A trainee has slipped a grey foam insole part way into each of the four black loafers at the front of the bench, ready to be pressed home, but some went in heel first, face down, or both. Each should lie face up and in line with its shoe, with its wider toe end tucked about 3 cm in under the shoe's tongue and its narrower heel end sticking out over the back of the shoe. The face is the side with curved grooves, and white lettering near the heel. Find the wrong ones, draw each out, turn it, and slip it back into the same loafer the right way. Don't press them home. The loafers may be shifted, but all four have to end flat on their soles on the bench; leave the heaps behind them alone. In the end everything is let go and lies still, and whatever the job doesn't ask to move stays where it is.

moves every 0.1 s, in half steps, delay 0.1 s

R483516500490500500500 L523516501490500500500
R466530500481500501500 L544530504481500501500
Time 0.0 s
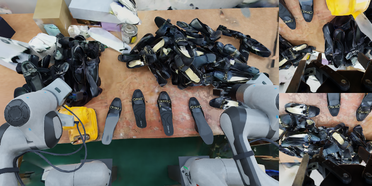C568 R604683330501588548400502498088e593641180 L422682324500586551400500499088e442642174

R447546498471500501500 L568546506473500499500
R433552503467502501500 L584554512466498497500
R429552506464502501500 L589556516463498496500
R427548507462502502500 L589554519461498496500
R426546510461502503500 L590550520461498496500
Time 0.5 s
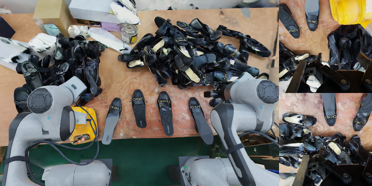C568 R596693328502594534400503496088e593636185 L433691324498593537400499499088e442637180

R426544510461502503500 L590548520459498494500
R442530511469502505500 L571534518468498496500
R441532510469502505500 L571536518468498496500
R437534507468504503500 L575538516467498494500
R430538505463504504500 L584542512462498495500
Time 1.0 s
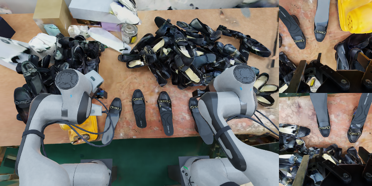C568 R586703328502599515400502496088e593626199 L446700326498598518400499498088e441627194

R439530506471504503500 L571534511471498496500
R438532509470502502500 L574536515469498497500
R440532508470502502500 L576538515468498496500
R437532505468504503500 L578538511468496496500
R441528507471504503500 L572534513471496496500
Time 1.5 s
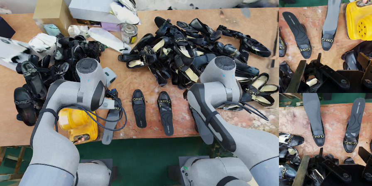C568 R577711327502600497400502495088e592620212 L458709326499600500400499498088e442620209

R450522508475504503500 L564528514473498497500
R457516508480504502500 L554522511476498497500
R463510506484504501500 L546516510478498496500
R466504504487504502500 L541510506482496495500
R470500502488504504500 L535506505485496496500
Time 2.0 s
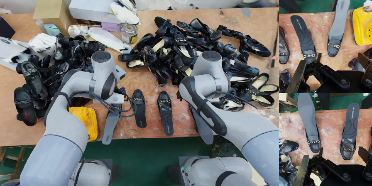C568 R571716328502599485400502495088e591617224 L467715328499599487400499498088e443616223

R471498501490504502500 L532504504488496496500
R472498502490504502500 L531502503489498498500
R475498503492504503500 L530502501489498498500
R475498503492504503500 L530504501489498498500
R478496503492504503500 L526502502489496498500
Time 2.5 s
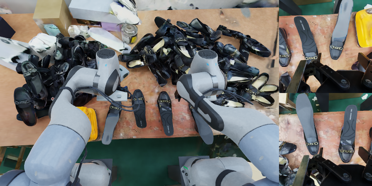C568 R569718328502598481400501495088e590616228 L471717328500598482400499498088e443616229

R480494502494504502500 L521500502492496499500
R480492502494504502500 L518498502493496497500
R482492503497504502500 L516494501496498498500
R482492503 L514494500
R484492501 L514492500
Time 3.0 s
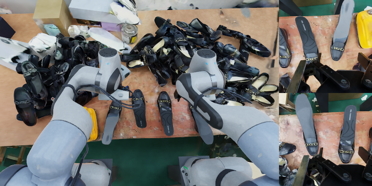C568 R568718328502598480400501495088e590616229 L472718329500598480400499498088e443616231

R486492500 L512494499
R491496501 L507498500
R494498502
hold
hold
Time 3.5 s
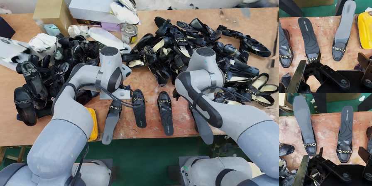C568 R566717328501598479400500497088e590616230 L474717328500598479400500497088e443616232

hold
hold
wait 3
R479506490498500501500 L477482502502498496500
R455514480497502502500 L458468503504498492500
R432522472 L435452501509500489500
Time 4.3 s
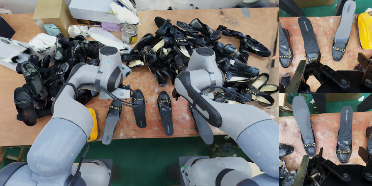C568 R565717328500598478400499497088e590616230 L473717329501598478400500496088e443616232

R420530466497504502500 L423440498511502485500
R419534464 L417434492514504485500
R420538466498504504500 L415430486516504484500
R422540469500504503500 L415432486517504486500
R421542470501506504500 L416436485517504486500
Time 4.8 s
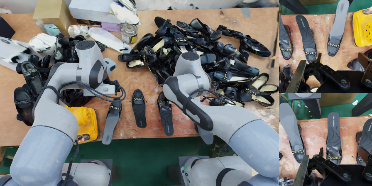C568 R549720321498597475400498499088e588616232 L460707332510598483401509494088e440616227

R445534480 L438454485514504488500
R445534480501504504500 L440456484514504488500
R441534478501504504500 L436454486514504488500
R428538474501506504500 L426448488514504488500
R446534482 L440456488513504491500
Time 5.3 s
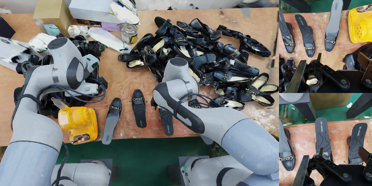C568 R535724316495596472400495502088e587616234 L447699332518598489402517493088e438617220

R442536480501504502500 L440452491513504491500
R439536479502504503500 L440448491514506488500
R427538475501506504500 L433442491515506487500
R444532483 L444454490513504491500
R441532482 L452460490511504492500
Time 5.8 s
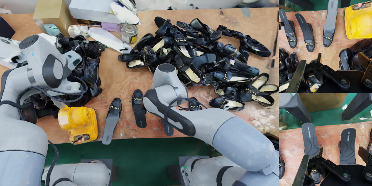C568 R522729311493595471400494504088e585616237 L435690332525597495403524493088e437617217

R437532483501504504500 L463464489510504493500
R423534481501506504500 L464464491510506493500
R439528486501504504500 L472470491509506496500
R435528487501504504500 L479478490508506497500
R428528487499504506500 L487486492508506497500
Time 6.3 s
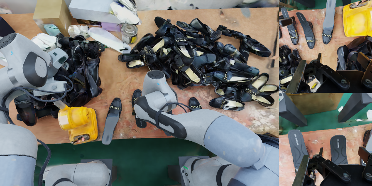C568 R510733305491595470400492506088e582616241 L428685332529596499404529494088e436618216

R418530484499506506500 L491488491506506498500
R434526490501504504500 L493492490506506498500
R432528489501504504500 L493492490504506499500
R428530487501504504500 L496492491506506501500
R417532482499506506500 L496494491506506501500
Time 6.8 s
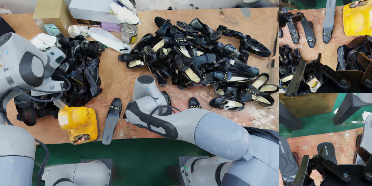C568 R498737300488594468401490509088e579617246 L427684332530595499405530494088e436618216

R433526488501504504500 L496494491506506501500
R430528488499504506500 L496494491506506501500
R428528487499506506500 L496494491504504499500
R415530483499506506500 L500494490
R433526488501504504500 L503498493
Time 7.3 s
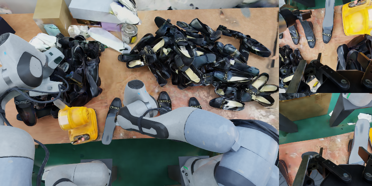C568 R485741295485593467401489511088e574618252 L426683332530595500405530496088e436618216

R429528486501504504500 L504502495
R425530487499504506500 L505506497
R420530487499504506500 L503508498
R433526491501504504500 L502506499
R439526494
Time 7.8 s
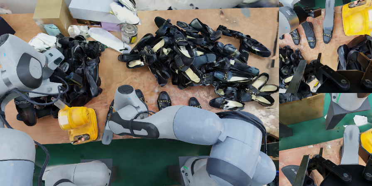C568 R472745290483592465402487514088e569621259 L427683331530595500405530497088e437618214

R449522497502504503500
R456520499 L498498504
R461518500 L498498504
R468516503 L498498504
R473516507507500503500 L498500504
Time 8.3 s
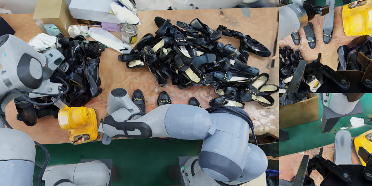C568 R463748287480591463402486517088e564624263 L427683330530595500405530497088e437618214

R481514511507500503500 L498500504
R484514511507500503500
R485514510506500501500
R481512508506500501500
R481512508506498501500
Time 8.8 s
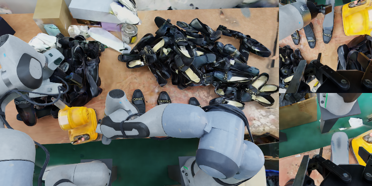C568 R459749286479591463403485518088e563625265 L427683331530595501405530497088e437618214

R485512510508498501500
R491512511508498501500
R496510512508498501500
R499508513507498500500
R500508514507498500500
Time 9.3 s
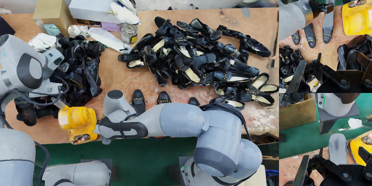C568 R457749285479590462403485518088e561626266 L427683331530595501405530497088e437618214

R500508514507498500500
R499508513507500500500
R499506508
R500504503
hold
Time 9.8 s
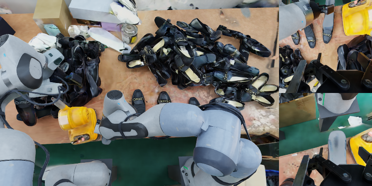C568 R457750287479591465403484517088e561626266 L427683331530595501405530497088e437618214

hold
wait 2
R496520491500500497500
R490540482503500493500
R485566471501500492500
R479584466502500489500
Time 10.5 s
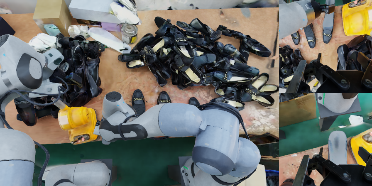C568 R457753285481592467402486517088e560627267 L426683331530595501405530497088e437618214

R483568475500500493500
R486552488
R489536498
R493522507
R496514508
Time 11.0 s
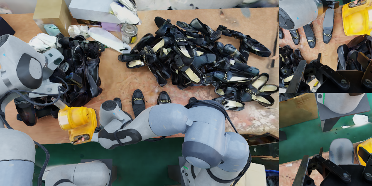C568 R454764280484593467402489517088e554632271 L426683331530595501405530497088e437618214

R497508507
R497504507
R497502507
R497500507
R499500506
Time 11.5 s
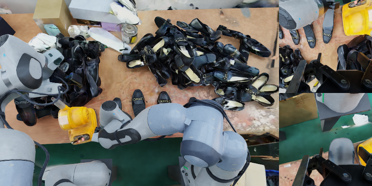C568 R454765280484593467402489517088e553632272 L426683331530595501405530497088e437618214

hold
R500502500499500498460
R502500499499500498460
R502500499499500498460
R503500498500500500460
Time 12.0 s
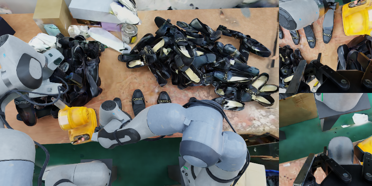C568 R453765281484593467402489517067e553633272 L426683331530595501405530497088e437618214

R503498498500498500460
R503500498500498500460
R503500498500498500460
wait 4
R503496493497500500490
R501492492496500501490
R500486478493500500490
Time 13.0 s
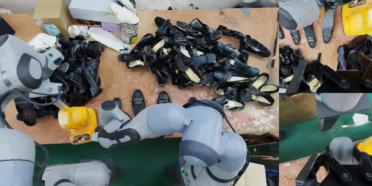C568 R453766281484593467402489517061e552633272 L427683331530595501405530497088e437618214

R497482468491500501490
R492478457491500501490
R490474451492502503490
R489470449492502503490
R491466448493504505490
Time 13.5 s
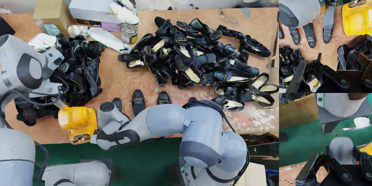C568 R453765276485592464402490515061e552633271 L427683331530595501405530497088e437618214

R493458449495504503490
R496450449497506502490
R501430463
R507410478500506500490
R514398502501506502490
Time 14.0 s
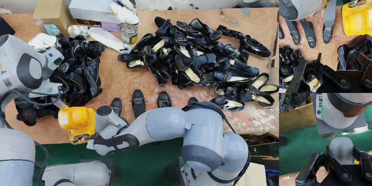C568 R450760268485591461402490515061e553631269 L427683331530595501405530497088e436618214

R515392521501506502490
R514412524501506502490
R512436521500508503490
R509462513498508501490
R506478505498506501490
